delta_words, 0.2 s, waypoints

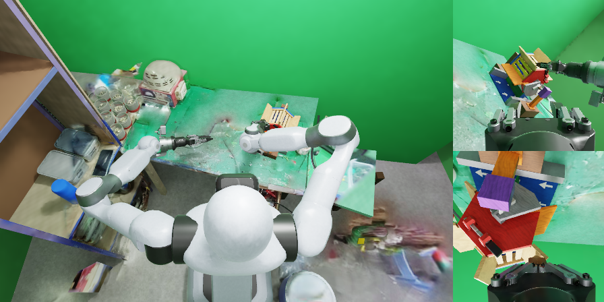R 202 1067 764, 31 56 77, -95 15 27, 0. L -76 1076 659, 96 14 24, 27 -70 -66, 49. Camera 1247, 1 88 48, 100 -1 0

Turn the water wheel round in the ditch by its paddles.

R left 20 down 67 away 8 cw 1 L right 0 tipaway 0 open 1
